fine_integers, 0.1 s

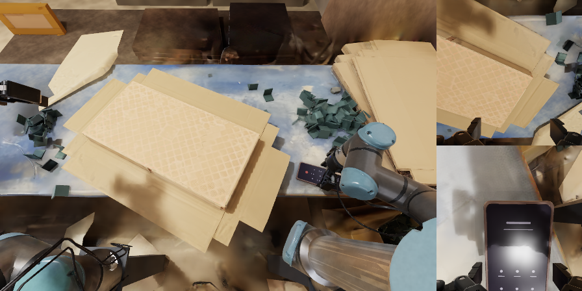R 327 -407 29, 0 0 -100, -92 40 0, 87. L 368 431 409, 45 0 -89, 3 100 1, 88. Camera 69 -3 758, 47 0 -88, 0 -100 1
32733,-40746,2916,-17267,26222,8,8734,36773,43054,40913,391,26772,34,8760

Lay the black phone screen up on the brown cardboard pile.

32733,-40747,1177,-17237,26236,16,8735,36773,43054,40913,392,26772,35,8760
